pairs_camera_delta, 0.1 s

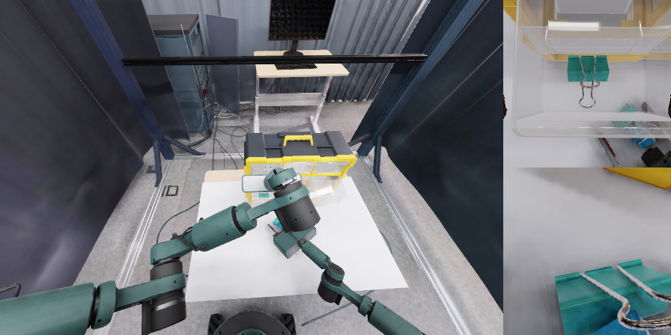R 113 237 746, -50 -28 82, 82 -46 35, 75. L 50 61 577, -1 15 99, 100 -3 2, 62. Base. Camera 754, 0 -63 -78

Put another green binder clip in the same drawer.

R: position x=+7 y=+2 z=-3 rotation rx=-4.8 ry=+0.1 rz=-7.0 grip=-1 | L: position x=+0 y=+0 z=+0 rotation rx=+0.0 ry=+0.1 rz=+0.0 grip=+1
